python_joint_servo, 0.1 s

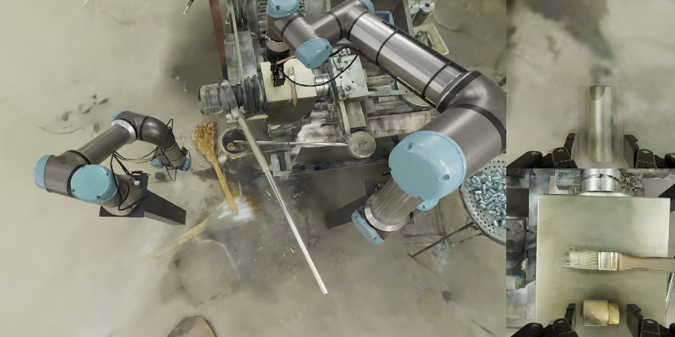R joints 126 -78 93 -105 -90 -65, 381 -58 1017, 0 0 -100, -98 -18 0, 57. L joints 77 42 52 -180 -99 -62, 378 501 21, -11 -13 -99, -75 66 0, 54. Camera -184 -7 1885, 27 2 -96, 3 -100 -1
right.servo_j([2.196, -1.370, 1.625, -1.827, -1.572, -1.132])
right.gripper.move(0.057)
left.servo_j([1.339, 0.739, 0.905, -3.138, -1.723, -1.077])
left.gripper.move(0.054)

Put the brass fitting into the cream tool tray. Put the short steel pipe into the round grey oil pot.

right.servo_j([2.195, -1.366, 1.625, -1.828, -1.573, -1.133])
right.gripper.move(0.056)
left.servo_j([1.340, 0.742, 0.903, -3.136, -1.724, -1.077])
